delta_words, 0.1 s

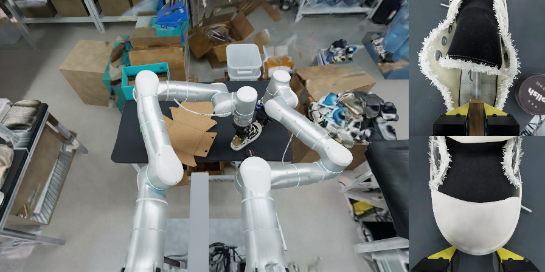R 365 1240 869, -11 99 -9, -66 0 75, 37. L 199 1178 720, 3 100 2, 67 0 -74, 14. Camera 1266, -2 85 53, 100 2 0

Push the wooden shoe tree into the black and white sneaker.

R right 0 tipaway 0 close 1 L right 7 down 3 away 7 tipaway 0 close 14
